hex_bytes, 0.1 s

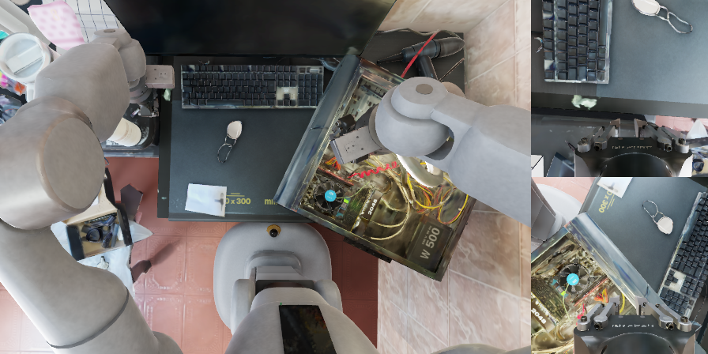R 167 688 111, -13 99 6, -40 -11 91, 23. L -277 850 229, -7 100 -3, 6 -3 -100, 22. Camera 971, 2 100 5, 100 -2 0

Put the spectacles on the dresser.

800800800800800800C4B86681880C80B80F8E5C3B
